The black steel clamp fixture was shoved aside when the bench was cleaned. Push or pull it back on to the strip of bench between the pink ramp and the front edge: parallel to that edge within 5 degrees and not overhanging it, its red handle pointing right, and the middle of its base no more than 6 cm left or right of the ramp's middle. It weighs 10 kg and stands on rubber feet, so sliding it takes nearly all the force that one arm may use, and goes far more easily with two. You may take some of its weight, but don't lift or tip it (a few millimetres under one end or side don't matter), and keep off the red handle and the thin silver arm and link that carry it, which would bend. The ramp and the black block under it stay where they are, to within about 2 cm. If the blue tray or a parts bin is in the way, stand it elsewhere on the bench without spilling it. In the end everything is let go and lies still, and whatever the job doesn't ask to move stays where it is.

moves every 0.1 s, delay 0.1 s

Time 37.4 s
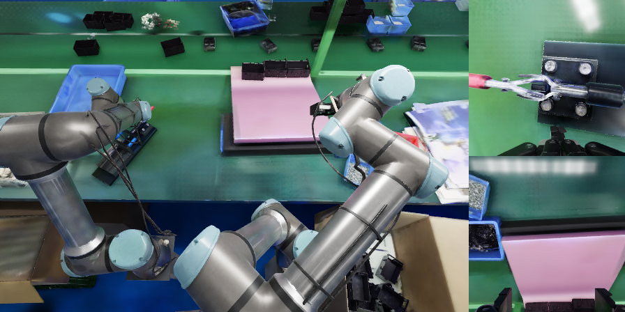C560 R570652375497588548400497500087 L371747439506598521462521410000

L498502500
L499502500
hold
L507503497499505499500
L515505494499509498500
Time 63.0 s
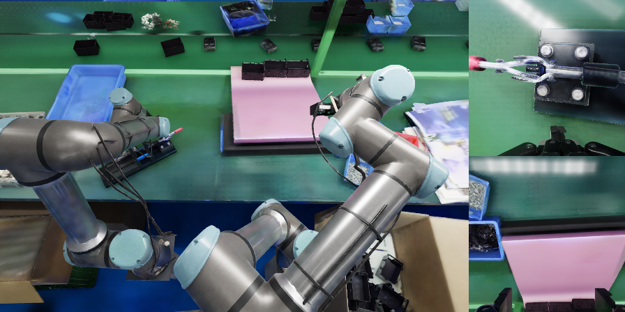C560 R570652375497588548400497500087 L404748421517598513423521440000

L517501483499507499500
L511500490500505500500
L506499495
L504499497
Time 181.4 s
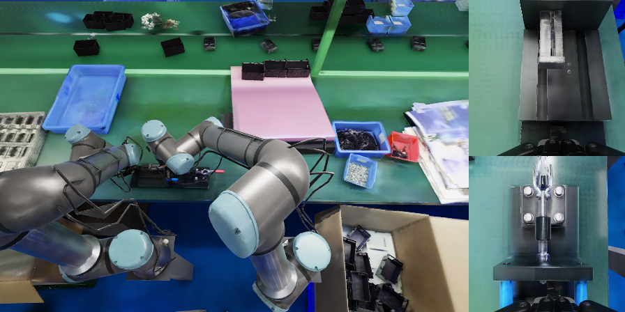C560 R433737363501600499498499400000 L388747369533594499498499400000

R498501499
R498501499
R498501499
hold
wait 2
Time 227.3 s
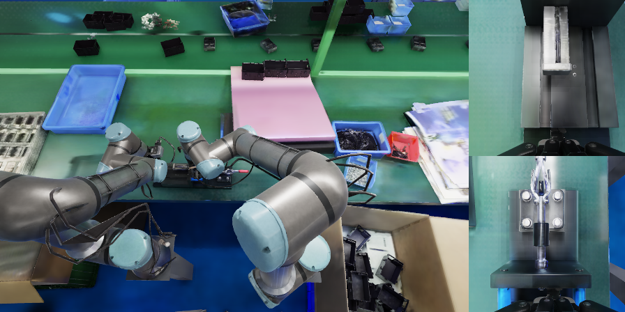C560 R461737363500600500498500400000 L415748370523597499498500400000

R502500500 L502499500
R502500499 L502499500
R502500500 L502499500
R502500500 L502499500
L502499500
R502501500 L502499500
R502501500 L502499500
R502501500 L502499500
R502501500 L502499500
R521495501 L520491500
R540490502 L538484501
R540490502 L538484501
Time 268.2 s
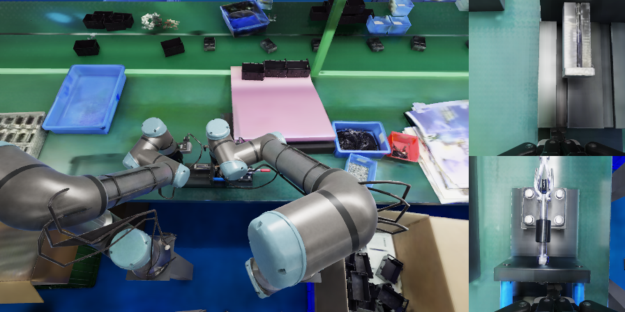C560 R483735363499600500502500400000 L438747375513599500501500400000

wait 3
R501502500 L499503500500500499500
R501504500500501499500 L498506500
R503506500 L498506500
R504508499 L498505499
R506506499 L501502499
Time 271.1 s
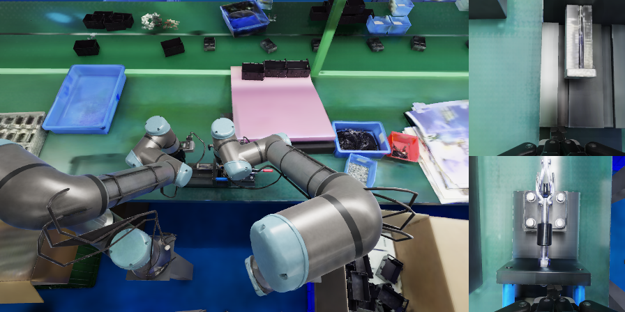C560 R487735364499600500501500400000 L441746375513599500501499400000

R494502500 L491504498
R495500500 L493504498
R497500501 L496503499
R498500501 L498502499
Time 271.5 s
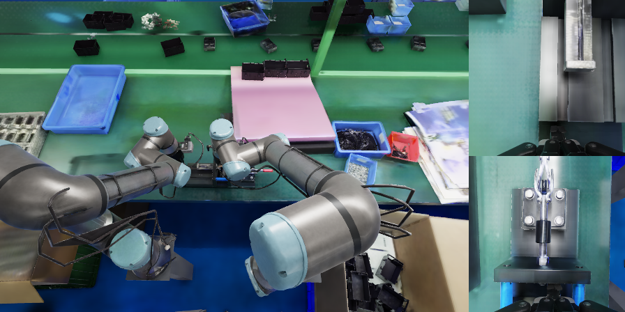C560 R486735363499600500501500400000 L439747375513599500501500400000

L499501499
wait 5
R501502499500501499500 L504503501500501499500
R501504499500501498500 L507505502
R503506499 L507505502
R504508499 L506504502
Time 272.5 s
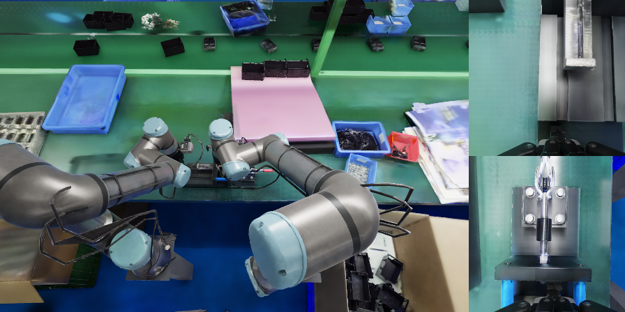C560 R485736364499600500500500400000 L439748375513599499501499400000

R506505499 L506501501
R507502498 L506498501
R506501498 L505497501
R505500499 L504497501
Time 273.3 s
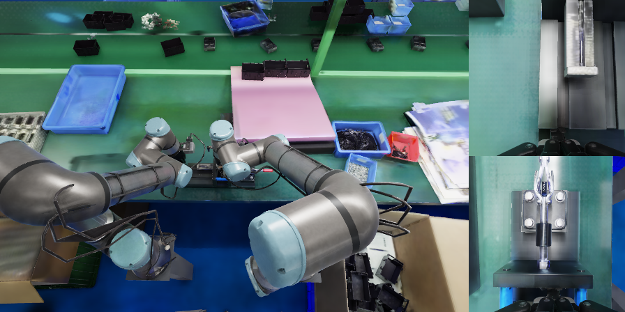C560 R487737364500600500500500400000 L441748375513599499500499400000

hold
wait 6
R521494499 L519490503
R540487499 L538481506
R539488499 L537481506
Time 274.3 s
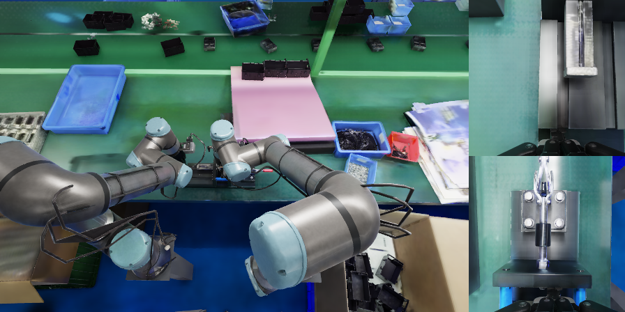C560 R487736363500600500500500400000 L441748375513599499500499400000

R500500500500500500500 L500500500
R500500500 L500500500
R498502499 L497501500
R494503499 L494502500
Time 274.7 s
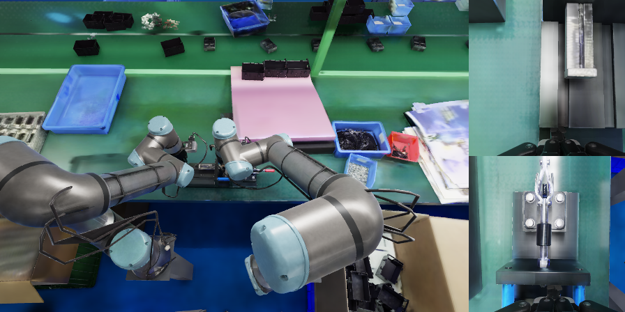C560 R489735364500600500500500400000 L443747375513599499500499400000

R495503499 L490504499
R495502500 L490504499
R496501500 L492504499
R497501500 L495503499
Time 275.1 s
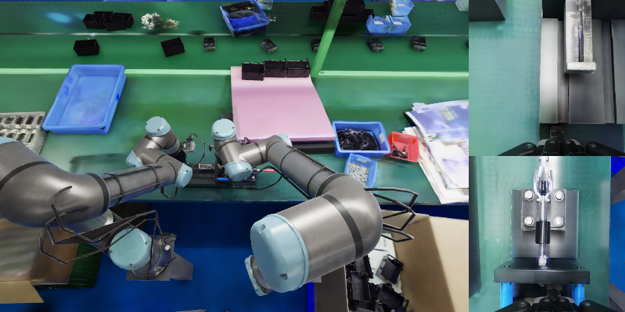C560 R488735363500600500500500400000 L442747375514599500500500400000

R498501501 L496503499
R498500501 L497502499
L498502499
L498502499
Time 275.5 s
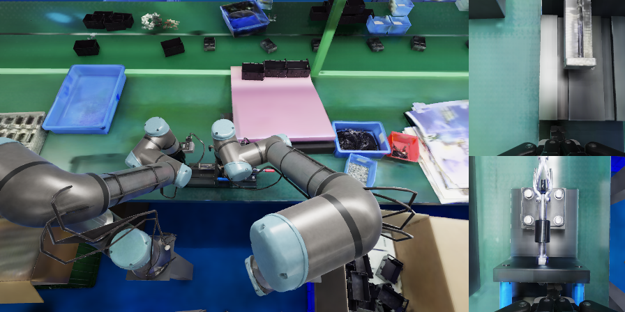C560 R488735363499600500500500400000 L441748375514599500500500400000

hold
hold
hold
hold
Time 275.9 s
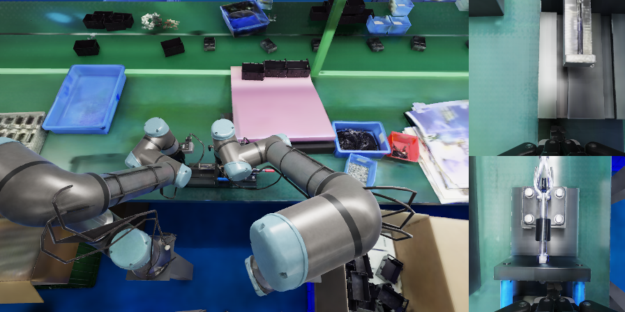C560 R487735363499600500500500400000 L440748375514599499500499400000

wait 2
R501502500500500499500 L505501501
R502504500500501498500 L510502501
R503507500 L509502501
R504508500 L508501502
R505505499 L507499501
R507503498 L506496501
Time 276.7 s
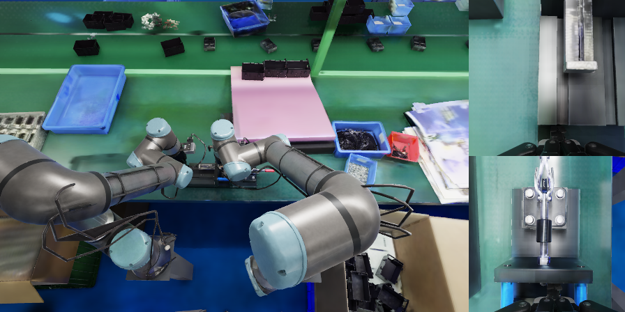C560 R488736364500600500500500400000 L442749375514599499500499400000

R506501498 L505496501
R505500499 L504497501
R503500499 L502498501
R502500499 L502498501
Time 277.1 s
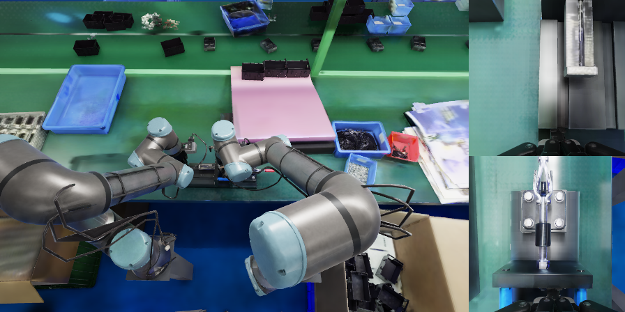C560 R489737364501600500500500400000 L443748375513599499500499400000

R502500499 L502498501
R502500499 L502498501
R502501499 L502498501
R502501499 L502498501
R502501499 L502498501
R502501499 L502498501
R502501499 L502498501
R502501499 L502498501
R502501499 L502498501
R521495499 L520489503
R540489499 L539480505
R540489499 L539481505
R500500500500500500500 L500500500
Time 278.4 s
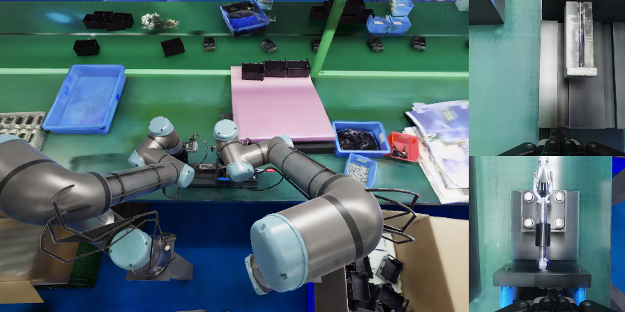C560 R490736364500600500500500400000 L444748375513599499500499400000

L500500500
R509499500 L499500500
R509499500 L498500500
R505499500 L493503500
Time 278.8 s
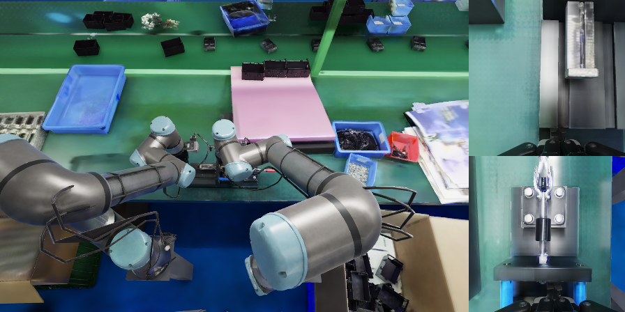C560 R489736364500600500500500400000 L444747375512599499501499400000

R502500500 L494503499
L494503499
L497502499
hold
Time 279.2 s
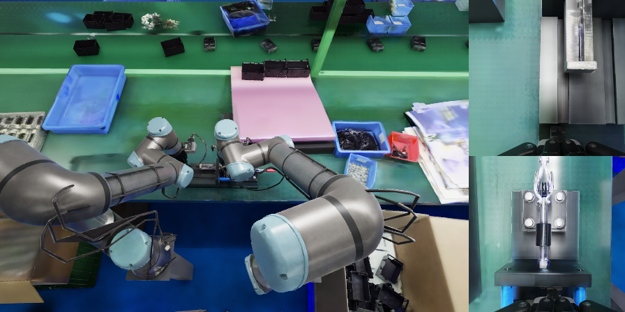C560 R490736364499600500500500400000 L443748375514599499500499400000

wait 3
R499504500499500498500 L502501501
R498508499 L505502502
R500506499 L506500502
R501503499 L508498502
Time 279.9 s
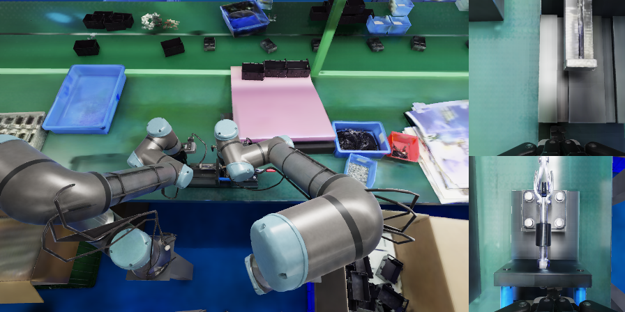C560 R490736364500600500500500400000 L443748375514599499500499400000

L507497502
L505497501
L503498501
L502499501
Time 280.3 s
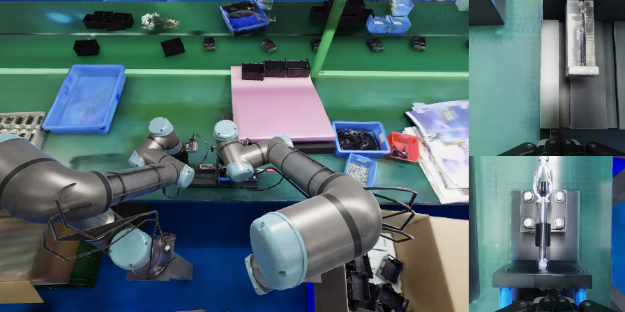C560 R490737363500600500500500400000 L444748375514599499500499400000

L502499501
L502499501
L502499501
L502499501
L502499501
L502499501
L502499501
L502499501
L502499501
R520495500 L520490503
R539489499 L538481506
R539489499 L538481505
R500500500500500500500 L500500500500500500500
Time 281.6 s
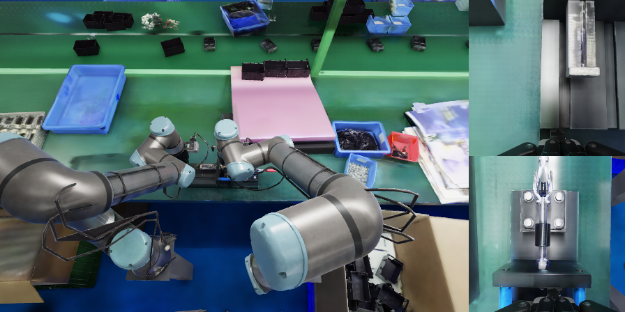C560 R490736363500600499500499400000 L445748375513599499500499400000

R500500500 L500500500
R495501500 L499500500
R495501500 L498500500
R495501500 L494503499
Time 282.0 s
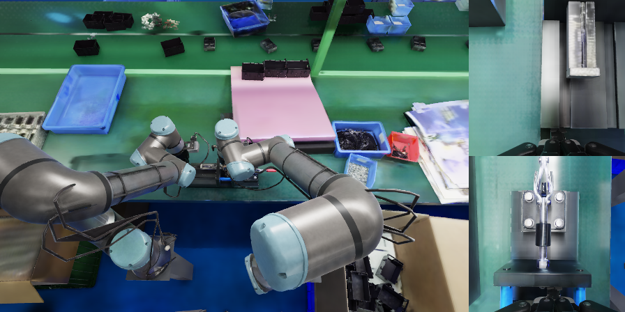C560 R491736364500600499500499400000 L445748376513599499500499400000

R495501500 L494503499
R496501500 L495503499
R497500500 L496502500
R498500501 L498502500
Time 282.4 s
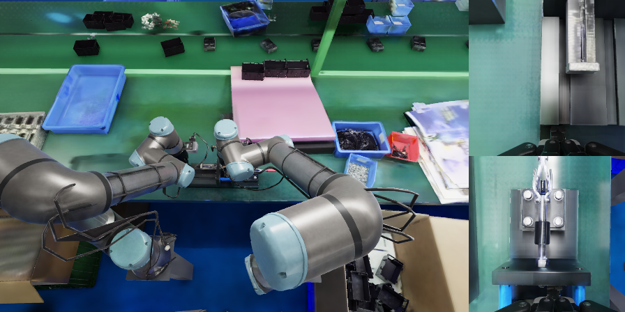C560 R490736363500600499500499400000 L444748375513599499500499400000

hold
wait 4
R503502500 L502500500501501499500
R505505500 L505500500
R506503500 L506498500
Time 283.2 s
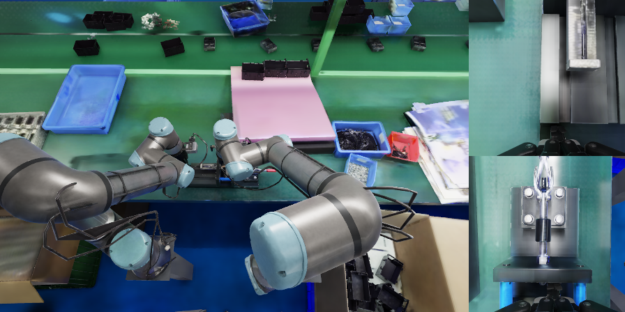C560 R489736364500600499500499400000 L443749375513599499500499400000

R507501499 L507497500
R506500499 L506497500
R504499499 L505497500
R503500498 L503497501
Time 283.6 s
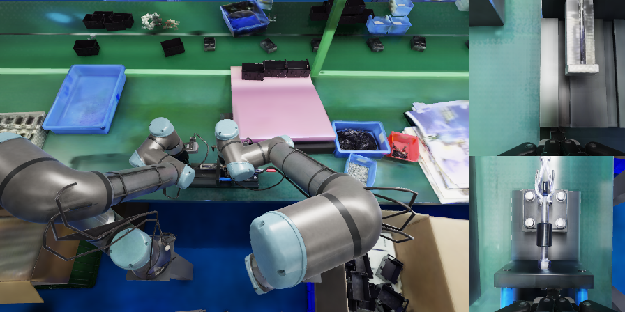C560 R491737364500600500500500400000 L445748375513599500500500400000

R503500498 L502498501
R503501498 L502498501
R503501498 L502498501
R503501498 L502498501
R503501499 L502499501
R503501499 L502499501
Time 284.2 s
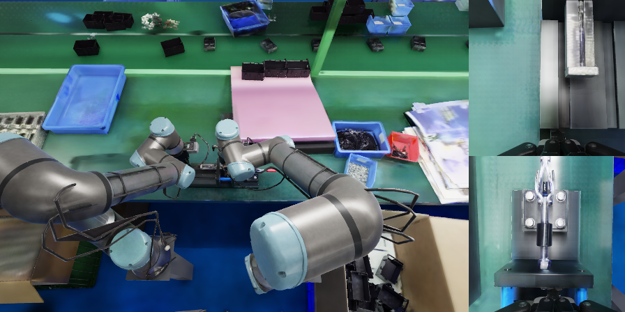C560 R491736364499600500500500400000 L445748375513599500500500400000

R503501499 L502499501
R503501499 L502499501
R503501499 L502499501
R503501499
R503501499
R522494498 L520489503
R541487498 L538479506
R540487498 L538479505
R500500500500500500500 L500500500500500500500
L500500500
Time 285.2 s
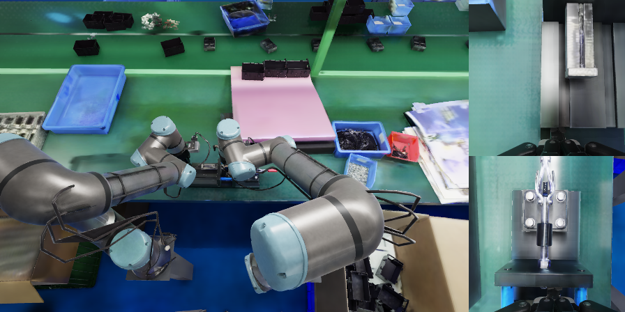C560 R492736364499600500501500400000 L446747376513599499500499400000

R496503500 L496503500
R491505500 L494503499
R492504500 L490505499
R494503500 L490505498
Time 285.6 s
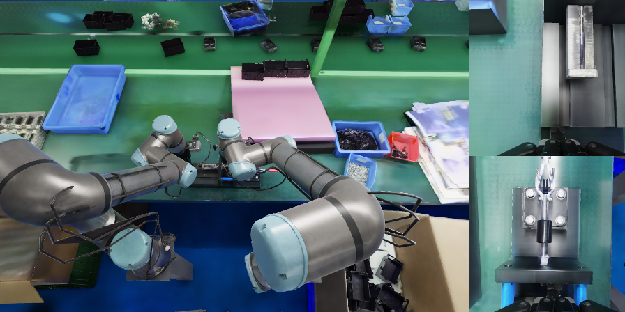C560 R491736364499600500501500400000 L447746376513599500500500400000

R496502500 L491505498
R498501500 L494504498
L496503499
L497502499
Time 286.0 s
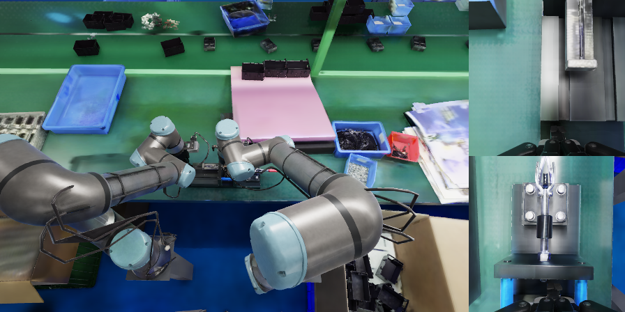C560 R490736364499600500501500400000 L445747376513599500500500400000

L498502499
L498502499
hold
hold
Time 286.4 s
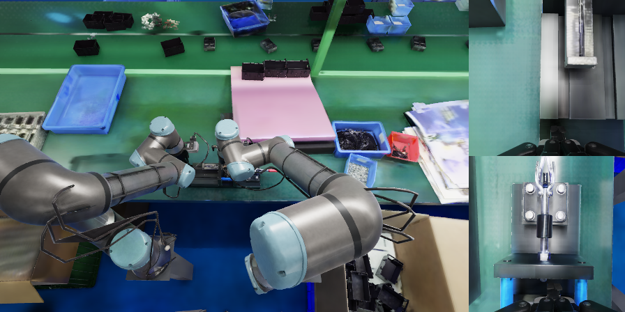C560 R490736364499600500501500400000 L444747376513599500500500400000

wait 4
R504502499 L505501500500500499500
R508504499500501499500 L510503500501501498500
R510502498 L512502499
R511501498 L512500499
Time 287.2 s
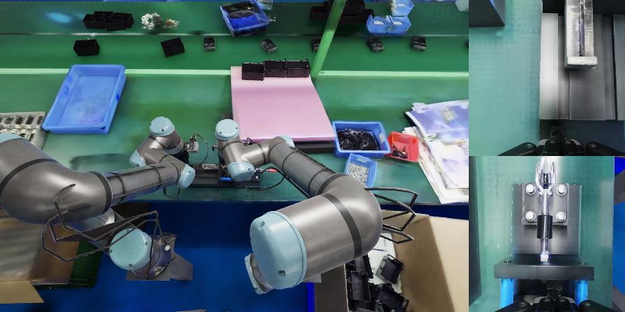C560 R491737364499600500500500400000 L445748376513599500500500400000

R508499498 L509499499
R506499499 L506498499
R504499499 L503499500
R502500499 L503499500
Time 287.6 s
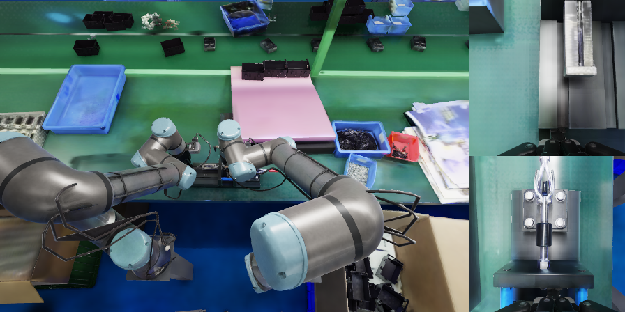C560 R493737364500600500500500400000 L447748375514599500499500400000

R502500499 L503499500
R502501499 L503499500
R502501499 L503499500
R502501499 L503499500
R502501499 L503499500
R502501499 L503499500
R502501499 L503499500
R502501499 L503499500
R502501499 L503499500
R521493498 L521489502
R540486498 L539480504
R540487498 L539480504
R500500500500500500500 L500500500500500500500
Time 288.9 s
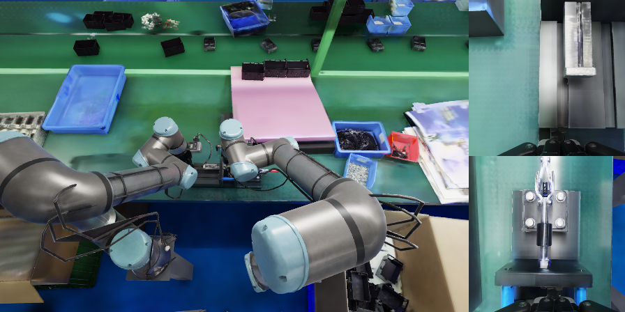C560 R494736364499600500500500400000 L448747375513599500500500400000

R500500500 L500500500500500500500
R496503500 L494503499
R495504500 L495503499
R490505500 L496503499
